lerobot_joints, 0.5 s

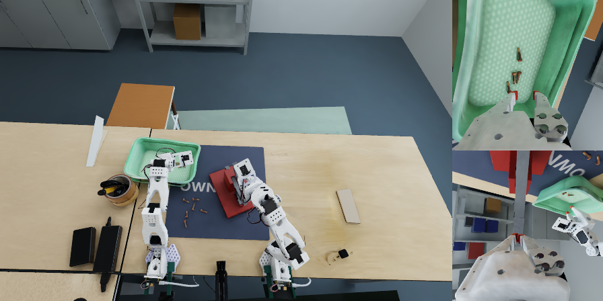R joints -38 -33 3 59 91, 202 -49 200, 73 44 -53, -53 85 -2, 0. L joints -3 25 -36 69 15, 322 199 93, 52 2 -85, 83 21 51, 20. Camera -103 -3 871, 52 -1 -85, 2 -100 2
{"right_j1.pos": -37.5, "right_j2.pos": -33.2, "right_j3.pos": 3.0, "right_j4.pos": 58.7, "right_j5.pos": 90.5, "right_grip.pos": 0, "left_j1.pos": -2.6, "left_j2.pos": 25.1, "left_j3.pos": -35.7, "left_j4.pos": 68.7, "left_j5.pos": 15.4, "left_grip.pos": 17}

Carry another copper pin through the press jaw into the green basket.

{"right_j1.pos": -37.5, "right_j2.pos": -33.2, "right_j3.pos": 3.0, "right_j4.pos": 58.7, "right_j5.pos": 90.5, "right_grip.pos": 0, "left_j1.pos": 1.6, "left_j2.pos": 7.2, "left_j3.pos": -11.4, "left_j4.pos": 62.8, "left_j5.pos": 15.6, "left_grip.pos": 17}
